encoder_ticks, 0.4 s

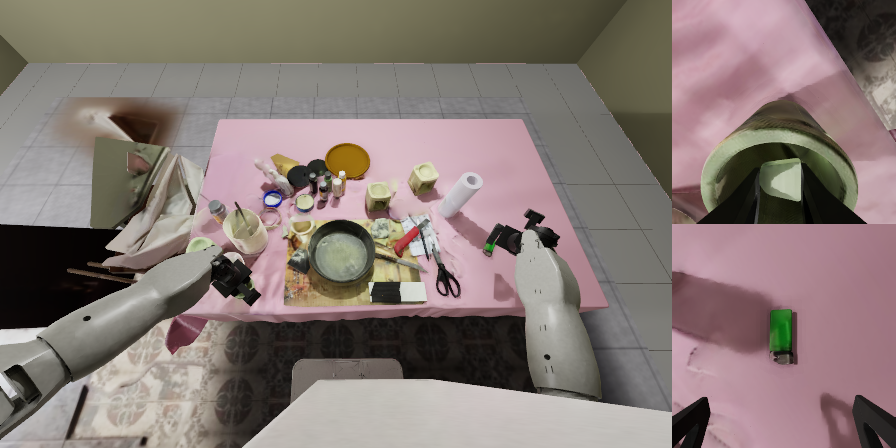R joints 7 -16 -13 91 -51 -54 -38, 498 -488 144, 38 -25 -89, -55 -83 0, 89. L joints 15 58 -58 -89 -39 -8 56, 385 358 61, -4 -4 -100, -77 64 0, 25. Torso joints -130. Base. Head 0 62. Camera 157 62 929, 46 -1 -89, -1 -100 1
2123,1862,1902,3082,1470,1432,1612,89,2219,2711,1393,1030,1602,1956,2686,25,-130,0,0,2048,2048,2757

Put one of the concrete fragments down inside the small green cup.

2123,1862,1902,3082,1470,1432,1612,89,2219,2707,1391,1036,1597,1955,2682,20,-130,0,0,2048,2048,2758
